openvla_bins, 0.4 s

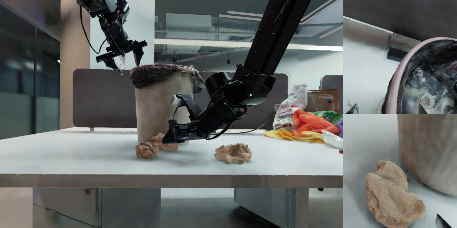R 13 72 520, -69 47 55, 64 2 77, 88. L -153 -165 663, 10 53 84, 92 -37 12, 57. Camera 112, 2 -100 -1

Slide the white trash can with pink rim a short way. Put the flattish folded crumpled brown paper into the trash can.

118 141 135 129 126 128 255 131 138 134 128 128 128 162
